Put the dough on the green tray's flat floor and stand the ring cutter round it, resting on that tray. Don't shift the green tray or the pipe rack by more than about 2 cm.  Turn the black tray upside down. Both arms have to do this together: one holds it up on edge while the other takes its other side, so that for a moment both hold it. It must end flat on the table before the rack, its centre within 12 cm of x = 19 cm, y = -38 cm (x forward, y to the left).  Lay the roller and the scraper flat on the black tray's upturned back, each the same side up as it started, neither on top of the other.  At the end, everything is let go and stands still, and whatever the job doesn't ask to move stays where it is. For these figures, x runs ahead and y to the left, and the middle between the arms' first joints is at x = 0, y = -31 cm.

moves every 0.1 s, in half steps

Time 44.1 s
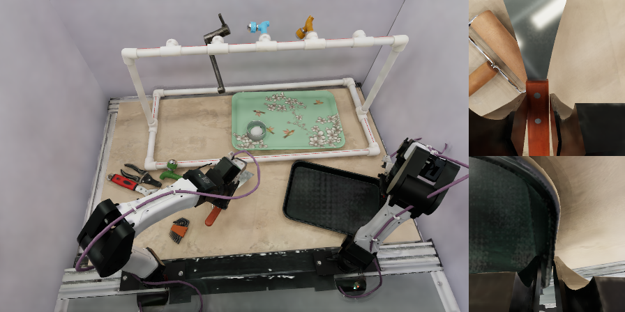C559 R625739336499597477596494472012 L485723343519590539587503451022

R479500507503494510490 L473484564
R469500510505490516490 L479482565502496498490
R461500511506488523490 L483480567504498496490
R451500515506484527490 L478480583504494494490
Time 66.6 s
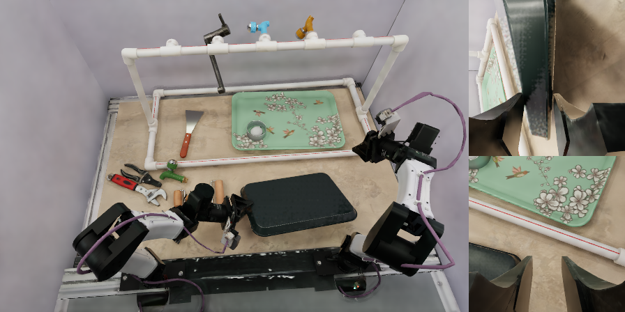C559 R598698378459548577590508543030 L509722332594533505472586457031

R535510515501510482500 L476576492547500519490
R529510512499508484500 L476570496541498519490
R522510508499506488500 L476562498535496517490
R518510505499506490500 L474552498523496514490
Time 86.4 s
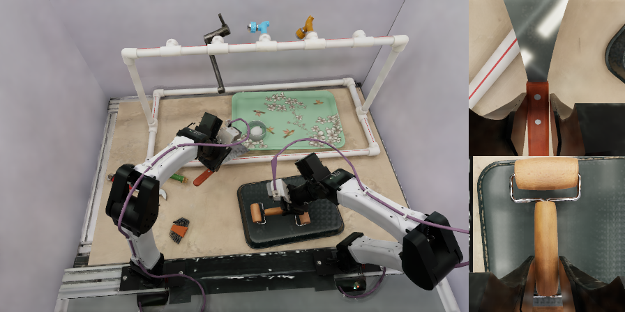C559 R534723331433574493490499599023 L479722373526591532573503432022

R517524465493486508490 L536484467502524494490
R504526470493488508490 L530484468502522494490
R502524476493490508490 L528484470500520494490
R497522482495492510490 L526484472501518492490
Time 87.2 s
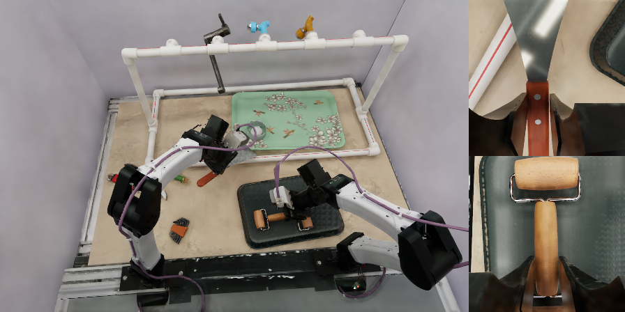C559 R536730329433574491486500599023 L484722371530591530565503424022

R495508484495494510490 L518484473498512494490
R495502484495494510490 L514484477498510494490
R495502484495494508490 L512484479498510494490
R497502482493494508490 L512484479498510494490
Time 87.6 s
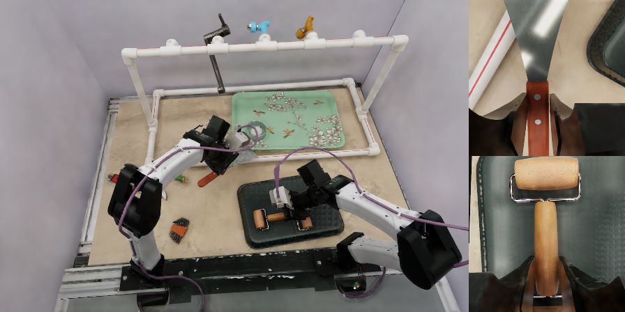C559 R536730329433574491486499599023 L485722370530591529564504423022

R497502482493494508490 L512484479499508492490
R497502482493494508490 L512484479499508492490
R497502482493494508490 L512484479498508494490
R497502482493494508490 L512484477498508494490
R497502480493494508490 L512484479498508494490
R497502482493494508490 L510484479498508494490
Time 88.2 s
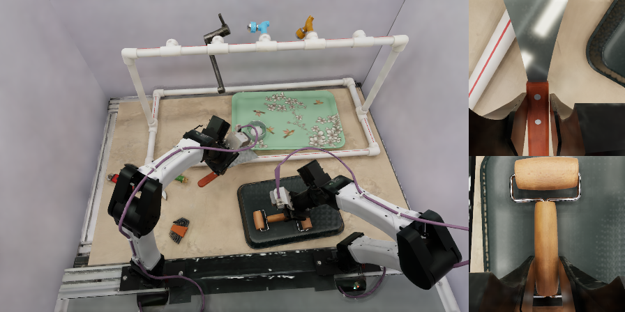C559 R536731328432573489485500599023 L485722370530591529564503423022

R499502488496496506490 L510484479498508494490
R499500492 L510484479498508494490
R501500492 L512484479498508494490
R501500492 L512484479498508494490
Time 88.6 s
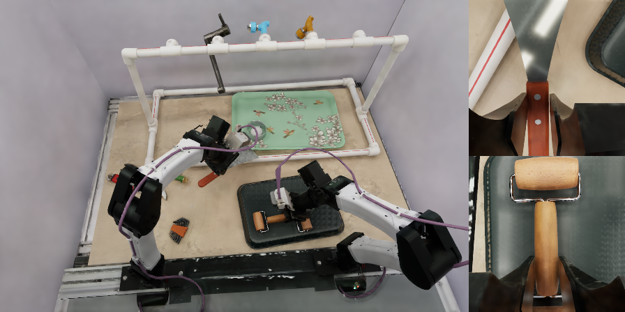C559 R536731327431572489484501599023 L485722370531591529564503423022

R501500492 L509486481500508494490
R501500492 L507486480500506494490
R501500492 L507486480500506494490
R501500492 L507488480500506496490
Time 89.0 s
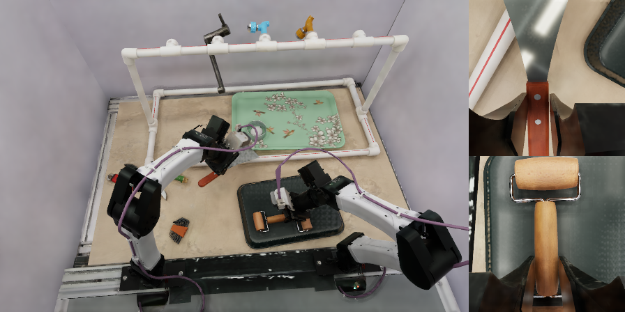C559 R536731327431572488484501599023 L485721370532590529563503423022

R501500492 L507490480498506496490
R500500494 L507492480498506496490
R500498496 L507492480498506496490
L507492480498506496490
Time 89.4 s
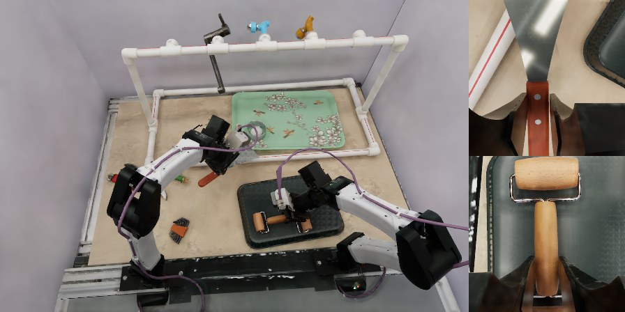C559 R536731327431571488484501599023 L485721370532590529563503423022

L507492480498506496490
L507492480498506496490
L505494482498506496490
L503496486
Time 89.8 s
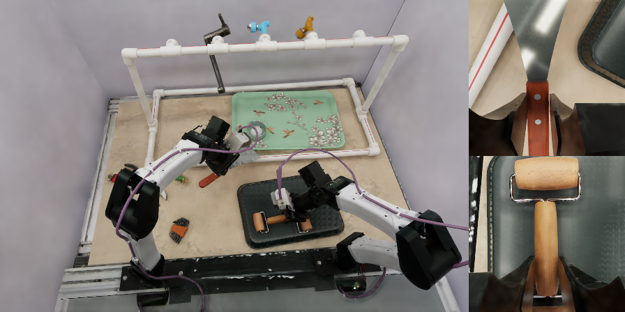C559 R536731327430571487483501599023 L486720368534590528562502421022

L501500492
L498504496
L498504496
L496504496
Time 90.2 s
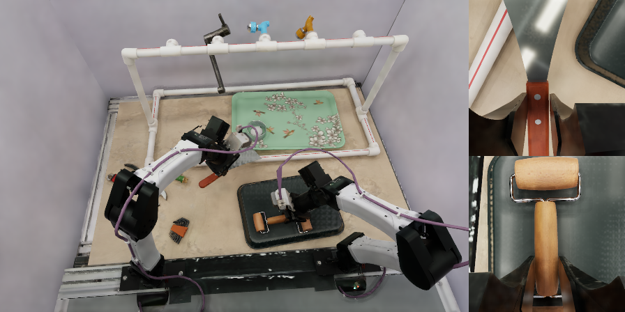C559 R536731327430571487483501599023 L486720368535589528561501421022

L498504498
L498504498
L498502498
L498502498
R500500500500500500523 L498504498
R498500500500500500523
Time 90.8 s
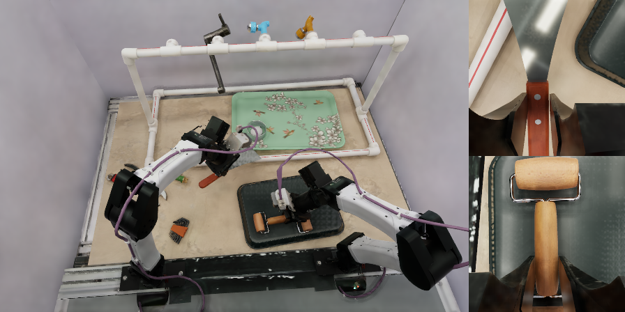C559 R536730326430570487483502599034 L486720368535590528561501421022

R498500500500500500522
hold
R502504502
R504506504
R504506504
R512476505
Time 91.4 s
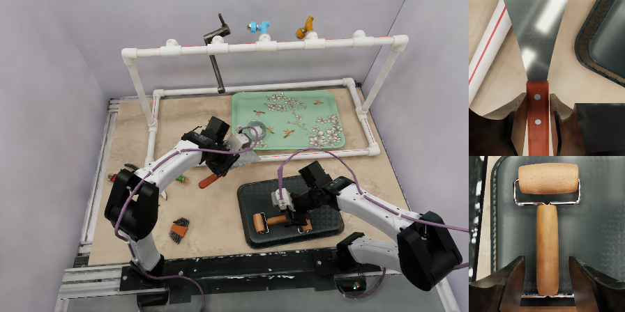C559 R535730326430570487483502599045 L486720368535590528561501421022

R520448505
R518446505
R535442509500510496500
R556456504496518494500
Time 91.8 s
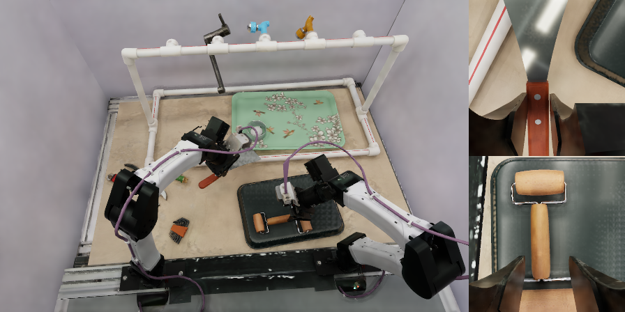C559 R538722329428569491487499599045 L486720368534590528561501421022

R564464505494522494500
R574472507496528496500
R580484508494530496500
R568496505492526495500
